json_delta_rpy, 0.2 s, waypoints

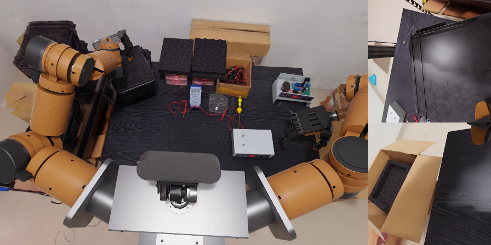R 272 -603 129, -40 -34 -85, -47 -72 51, 114, tips -94 -59 161, -150 -178 144, -126 -199 141, -37 -90 44, -19 -109 36. L 666 357 253, -30 -45 -84, 25 81 -53, 114, tips -97 59 160, -151 179 142, -128 201 139, -37 91 42, -18 109 35. Camera -141 -19 1194, 42 3 -91, 5 -100 -1

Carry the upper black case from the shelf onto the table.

{"right": {"position": {"x": 0.0, "y": 0.0, "z": -0.2}, "grip": 0.75, "index": {"index_x": -0.4, "index_y": -0.4, "index_z": -0.3}, "middle": {"middle_x": -0.1, "middle_y": -0.1, "middle_z": 0.0}, "ring": {"ring_x": -0.1, "ring_y": 0.0, "ring_z": -0.2}}, "left": {"position": {"x": -2.1, "y": -2.4, "z": 0.0}, "rotation": {"roll": 0.0, "pitch": 0.0, "yaw": 0.4}, "thumb": {"thumb_x": 0.0, "thumb_y": -0.1, "thumb_z": 0.1}, "index": {"index_x": 0.4, "index_y": -0.2, "index_z": 0.6}, "middle": {"middle_x": 0.5, "middle_y": -0.4, "middle_z": 0.7}, "ring": {"ring_x": -0.3, "ring_y": 0.2, "ring_z": -0.4}}}
